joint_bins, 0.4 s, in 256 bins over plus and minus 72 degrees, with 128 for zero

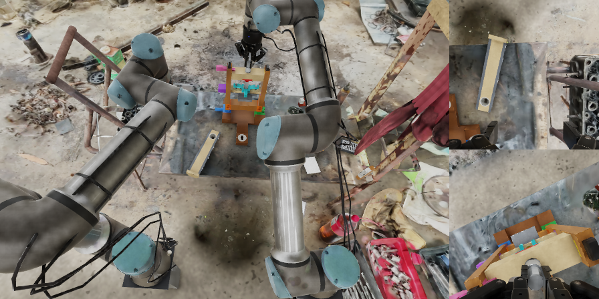R joints 101 -40 17 -67 -90 -144, 747 -22 318, -1 0 -100, -41 -91 0, 19. L joints 68 -100 105 -106 -86 -19, 489 270 305, 20 0 -98, 5 100 1, 81. Camera -135 47 1015, 54 1 -84, 6 -100 2

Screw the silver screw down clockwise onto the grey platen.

128 127 130 127 128 201 0 128 128 128 128 128 128 236
